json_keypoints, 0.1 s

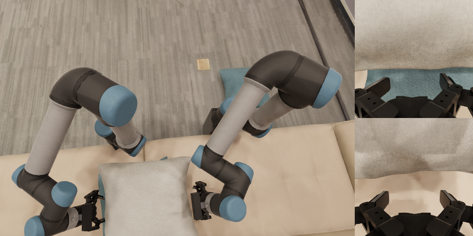R -400 -60 621, 6 32 -95, 100 -4 5, 85. L -379 359 595, 2 -47 -88, -100 4 -4, 85. Camera -294 10 1534, 30 -5 -95, -15 -99 0
{"right": {"points": [-406.9, -98.6, 734.6, -452.4, -58.4, 618.5, -347.6, -62.1, 623.7]}, "left": {"points": [-381.2, 415.3, 701.5, -430.9, 361.3, 593.0, -326.1, 357.5, 597.6]}}

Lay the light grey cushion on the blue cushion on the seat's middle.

{"right": {"points": [-397.2, -79.0, 745.5, -447.9, -42.3, 630.4, -342.9, -43.2, 631.8]}, "left": {"points": [-394.0, 429.3, 691.4, -445.1, 369.3, 586.8, -340.2, 369.3, 588.2]}}
